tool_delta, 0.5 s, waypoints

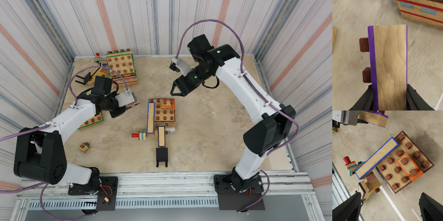R 39 597 431, -57 82 6, 58 35 74, 59. L -202 743 449, 31 84 44, 41 29 -86, 32. Camera 845, -1 87 49, 100 1 0

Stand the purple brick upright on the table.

R501507516498498503499 L589485485521533549468
